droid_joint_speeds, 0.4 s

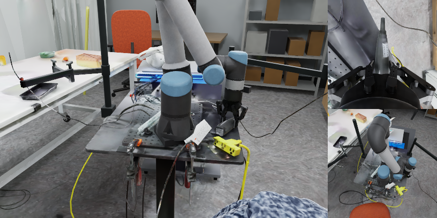R joints -296 -99 158 -147 -94 -58, 9 -253 8, -4 6 -100, -84 -54 0, 44. Camera -928 379 534, 87 -31 -39, -34 -94 0

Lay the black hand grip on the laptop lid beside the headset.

[0.00, -0.10, -0.02, 0.11, 0.00, -0.01, 0.96]
